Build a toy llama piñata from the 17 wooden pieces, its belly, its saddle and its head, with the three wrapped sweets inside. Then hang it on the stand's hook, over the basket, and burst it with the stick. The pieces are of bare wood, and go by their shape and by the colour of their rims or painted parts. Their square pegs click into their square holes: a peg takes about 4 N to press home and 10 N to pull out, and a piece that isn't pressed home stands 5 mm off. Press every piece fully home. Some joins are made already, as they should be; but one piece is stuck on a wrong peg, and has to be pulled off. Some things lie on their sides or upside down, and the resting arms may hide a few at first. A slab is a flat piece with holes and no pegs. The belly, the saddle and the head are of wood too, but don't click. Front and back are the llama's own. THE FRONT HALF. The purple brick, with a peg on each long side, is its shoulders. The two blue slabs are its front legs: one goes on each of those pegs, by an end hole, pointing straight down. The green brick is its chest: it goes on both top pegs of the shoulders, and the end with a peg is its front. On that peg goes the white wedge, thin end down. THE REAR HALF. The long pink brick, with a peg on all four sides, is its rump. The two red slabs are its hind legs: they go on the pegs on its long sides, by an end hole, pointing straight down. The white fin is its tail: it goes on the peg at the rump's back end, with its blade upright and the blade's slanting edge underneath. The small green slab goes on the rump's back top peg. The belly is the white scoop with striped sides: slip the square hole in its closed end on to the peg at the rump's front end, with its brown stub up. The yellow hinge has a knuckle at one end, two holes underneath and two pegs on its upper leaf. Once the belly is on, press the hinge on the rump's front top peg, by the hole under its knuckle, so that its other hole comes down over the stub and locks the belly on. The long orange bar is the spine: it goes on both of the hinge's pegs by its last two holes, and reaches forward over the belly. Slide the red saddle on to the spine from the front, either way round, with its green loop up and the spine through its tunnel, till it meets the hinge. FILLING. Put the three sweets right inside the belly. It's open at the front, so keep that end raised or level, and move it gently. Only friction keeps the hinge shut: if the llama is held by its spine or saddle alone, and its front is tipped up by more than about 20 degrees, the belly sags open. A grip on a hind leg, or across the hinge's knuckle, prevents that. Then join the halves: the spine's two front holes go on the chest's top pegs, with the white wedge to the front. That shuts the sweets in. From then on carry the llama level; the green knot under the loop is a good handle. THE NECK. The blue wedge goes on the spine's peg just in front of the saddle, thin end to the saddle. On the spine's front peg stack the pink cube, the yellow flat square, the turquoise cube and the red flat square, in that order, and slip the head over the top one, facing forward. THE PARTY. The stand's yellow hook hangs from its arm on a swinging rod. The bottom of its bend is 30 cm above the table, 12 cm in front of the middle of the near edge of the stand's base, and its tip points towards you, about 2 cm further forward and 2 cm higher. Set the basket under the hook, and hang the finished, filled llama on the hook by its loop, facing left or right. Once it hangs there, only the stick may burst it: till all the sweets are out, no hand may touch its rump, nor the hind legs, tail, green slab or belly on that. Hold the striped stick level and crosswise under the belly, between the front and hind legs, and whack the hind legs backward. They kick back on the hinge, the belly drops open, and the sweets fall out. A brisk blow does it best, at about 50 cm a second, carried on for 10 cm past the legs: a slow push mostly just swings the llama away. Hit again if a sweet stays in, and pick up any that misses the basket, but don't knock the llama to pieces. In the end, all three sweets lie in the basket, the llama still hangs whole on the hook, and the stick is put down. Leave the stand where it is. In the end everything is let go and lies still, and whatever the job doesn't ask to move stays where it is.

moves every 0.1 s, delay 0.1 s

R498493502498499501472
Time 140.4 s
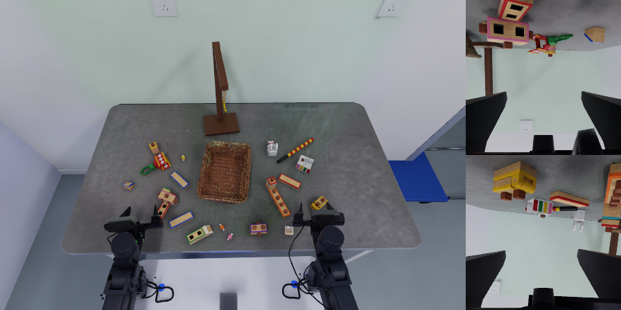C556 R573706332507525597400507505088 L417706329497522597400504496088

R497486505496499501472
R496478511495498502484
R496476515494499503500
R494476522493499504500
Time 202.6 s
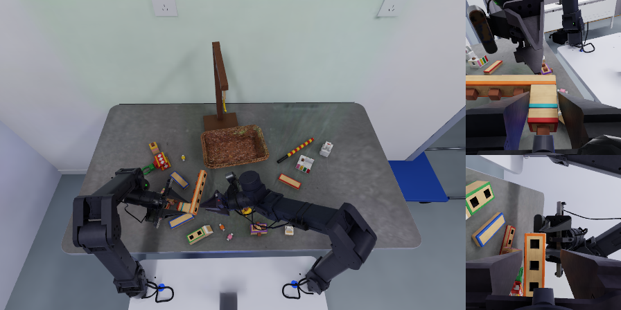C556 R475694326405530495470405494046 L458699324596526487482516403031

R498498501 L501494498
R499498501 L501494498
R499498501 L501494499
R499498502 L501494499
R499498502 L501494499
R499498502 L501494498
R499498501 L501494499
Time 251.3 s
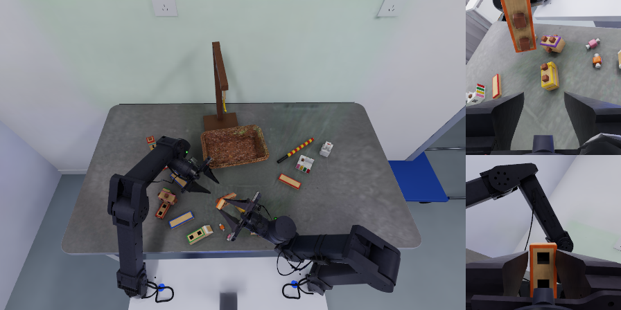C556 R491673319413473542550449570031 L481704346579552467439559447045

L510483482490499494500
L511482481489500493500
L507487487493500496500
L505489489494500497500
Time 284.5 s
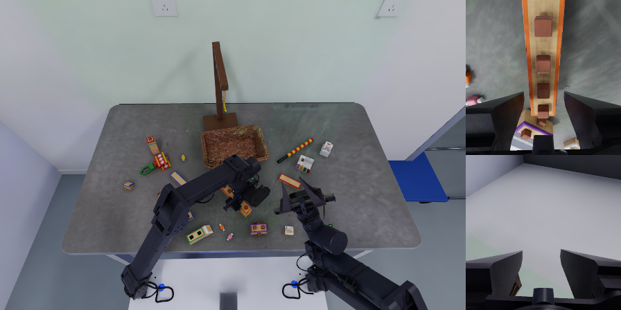C556 R539644323454429553587452510046 L512725339516597482573501568045

hold
L498488502500499500500
L495475503500498500500
L488471500500491499500
L482472496501484499500
L481476494502480498500
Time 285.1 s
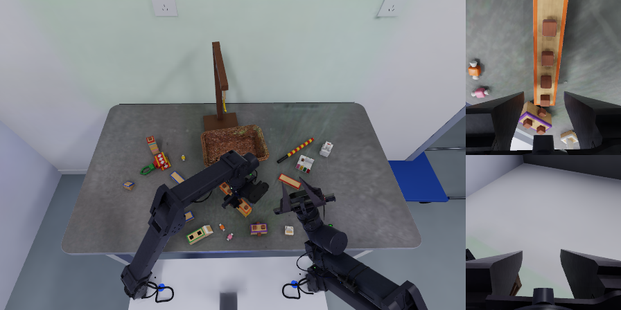C556 R539644323454429553587452510046 L509717339517597483569500572045

L483481493502479497500
L482485493502479497500
L482486493502478496500
L481488492502478496500
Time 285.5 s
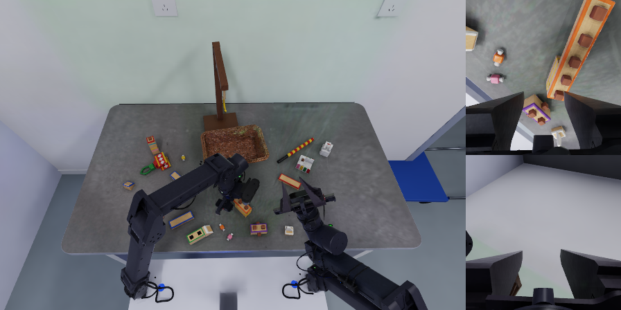C556 R539644323454429553587452510046 L501711335523597490549497587045

L481490491502478495500
L480492490501478495500
L480494490501478494500
L480496489501478494500
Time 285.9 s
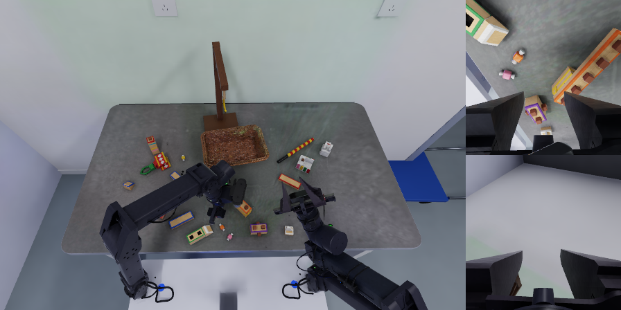C556 R539644323454429553587452510046 L492708330528596498524495597045

L480497489501479493500
L480500489501479493500
L480502489501479493500
L481504489500479492500
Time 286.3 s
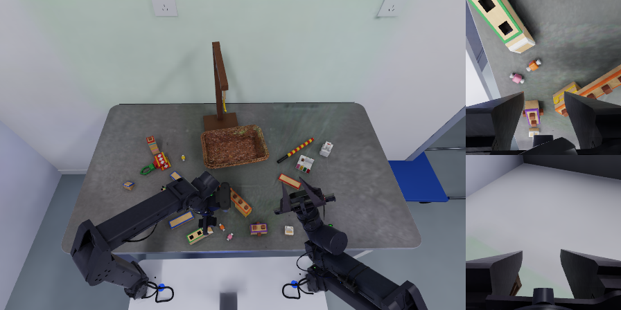C556 R539644323454429553587452510046 L482709323533594506498494600045

L480505490500478491500
L482507490500479491500
L486507492501482492500
L490505496501486493500
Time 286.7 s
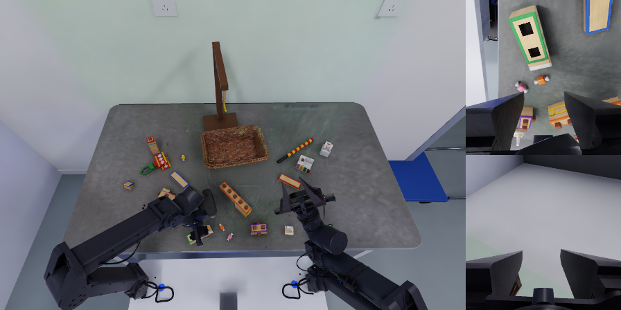C556 R539644323454429553587452510046 L474713317538591513472497596045

L495506500502489494500
L498507501502492495500
L500506502502493496500
L501503503502494496500
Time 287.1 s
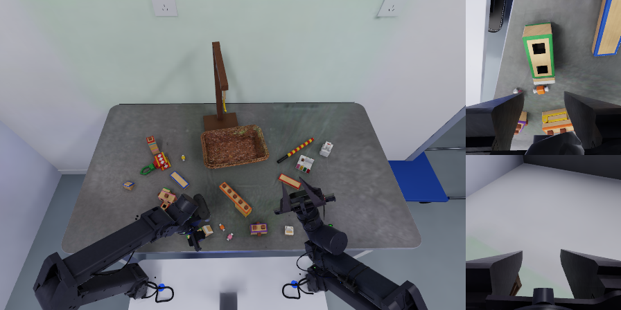C556 R539644323454429553587452510046 L470717315540590518461500592045

L501503503502495496500
L500503503502496497500
L500503503502496497500
L500502503502495497500
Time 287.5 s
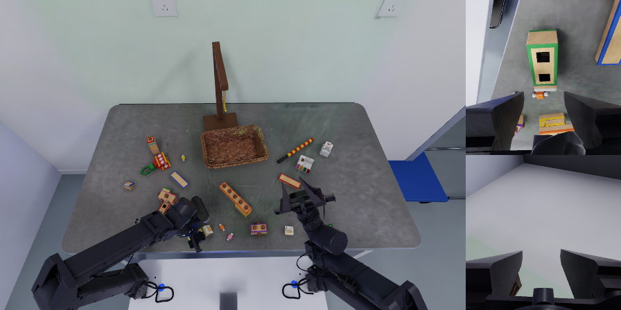C556 R539644323454429553587452510046 L470720314542589519456501590045

L501500503502496497500
L501497504502498498500
L502496504503499498500
L502496504503499498500
